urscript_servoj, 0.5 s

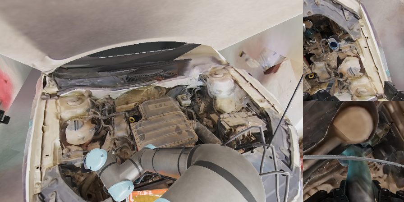R joints 134 -49 96 -143 -116 59, 474 87 -18, 37 -25 -89, 31 94 -13, 51. L joints 71 -127 111 -103 -83 -16, 372 435 434, 48 -3 -88, 2 100 -2, 88. Camera 44 -41 776, 78 2 -62, 2 -100 0
servoj([2.3309, -0.8590, 1.6830, -2.5009, -2.0195, 1.0234]) # right
rq_move(105) # right
servoj([1.2440, -2.2095, 1.9434, -1.7914, -1.4448, -0.2724]) # left
rq_move(0) # left

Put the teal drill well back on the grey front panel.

servoj([2.3336, -0.8689, 1.6887, -2.5018, -2.0229, 1.0246]) # right
rq_move(221) # right
